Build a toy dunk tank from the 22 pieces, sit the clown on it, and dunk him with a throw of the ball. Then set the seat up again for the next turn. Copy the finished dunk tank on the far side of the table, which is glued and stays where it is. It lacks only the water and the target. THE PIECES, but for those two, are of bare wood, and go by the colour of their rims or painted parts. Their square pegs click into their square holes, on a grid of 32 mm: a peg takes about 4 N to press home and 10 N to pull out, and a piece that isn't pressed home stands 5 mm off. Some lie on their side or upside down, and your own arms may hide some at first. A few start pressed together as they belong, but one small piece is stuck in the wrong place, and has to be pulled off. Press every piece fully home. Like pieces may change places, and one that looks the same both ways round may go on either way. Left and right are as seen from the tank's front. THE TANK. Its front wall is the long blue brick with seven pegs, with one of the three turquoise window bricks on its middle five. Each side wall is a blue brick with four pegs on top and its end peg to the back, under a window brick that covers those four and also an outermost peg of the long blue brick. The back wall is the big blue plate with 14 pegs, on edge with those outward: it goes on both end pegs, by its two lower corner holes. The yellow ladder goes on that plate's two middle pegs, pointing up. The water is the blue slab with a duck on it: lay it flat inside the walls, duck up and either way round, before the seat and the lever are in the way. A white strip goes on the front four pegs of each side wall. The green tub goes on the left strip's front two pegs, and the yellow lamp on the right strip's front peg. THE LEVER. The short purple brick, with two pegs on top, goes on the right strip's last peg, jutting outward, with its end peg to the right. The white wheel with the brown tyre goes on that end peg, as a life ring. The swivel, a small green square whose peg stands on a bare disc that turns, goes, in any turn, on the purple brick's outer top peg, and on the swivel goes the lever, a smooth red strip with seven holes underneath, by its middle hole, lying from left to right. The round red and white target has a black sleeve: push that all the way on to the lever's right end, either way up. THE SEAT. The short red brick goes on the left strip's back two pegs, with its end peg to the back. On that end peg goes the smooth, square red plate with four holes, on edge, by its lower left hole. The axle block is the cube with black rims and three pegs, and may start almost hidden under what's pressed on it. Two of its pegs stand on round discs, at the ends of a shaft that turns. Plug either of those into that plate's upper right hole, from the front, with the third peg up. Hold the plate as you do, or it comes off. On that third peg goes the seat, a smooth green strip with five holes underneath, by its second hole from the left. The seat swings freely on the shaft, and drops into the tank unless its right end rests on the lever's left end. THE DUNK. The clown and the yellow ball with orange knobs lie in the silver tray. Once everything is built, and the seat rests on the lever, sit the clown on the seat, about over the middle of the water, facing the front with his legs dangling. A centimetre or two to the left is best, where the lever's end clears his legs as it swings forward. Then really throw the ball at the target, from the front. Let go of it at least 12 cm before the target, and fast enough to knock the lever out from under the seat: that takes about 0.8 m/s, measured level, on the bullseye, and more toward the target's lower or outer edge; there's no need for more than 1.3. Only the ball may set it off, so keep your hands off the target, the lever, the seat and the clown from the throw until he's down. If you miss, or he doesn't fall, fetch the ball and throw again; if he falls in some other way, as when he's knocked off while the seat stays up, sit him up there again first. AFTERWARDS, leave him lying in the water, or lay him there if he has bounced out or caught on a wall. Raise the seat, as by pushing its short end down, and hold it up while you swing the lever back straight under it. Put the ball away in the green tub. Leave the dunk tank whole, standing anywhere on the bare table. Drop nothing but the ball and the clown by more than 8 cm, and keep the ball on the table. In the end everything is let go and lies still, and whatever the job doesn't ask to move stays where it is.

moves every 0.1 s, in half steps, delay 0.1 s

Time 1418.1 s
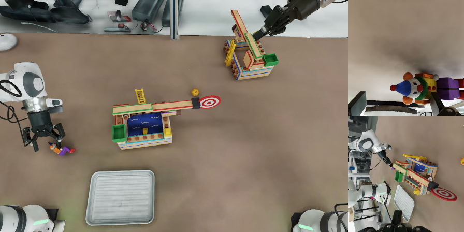C563 R566622379423558473551581531000e625563281 L372718315510567426599502515088e384574299

L524484505
L528486507
L530486508
L525486508
